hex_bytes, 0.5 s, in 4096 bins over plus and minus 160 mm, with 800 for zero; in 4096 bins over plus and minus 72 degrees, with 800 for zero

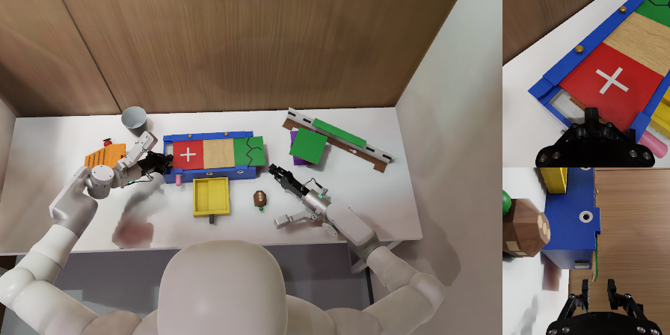R 87 1149 537, -75 0 66, 0 -100 0, 24. L -252 1144 577, 60 55 58, 69 0 -72, 0. Camera 1228, 1 90 43, 100 -1 0

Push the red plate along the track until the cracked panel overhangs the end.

800800800800800800A6E80F7B678D800800800FFF
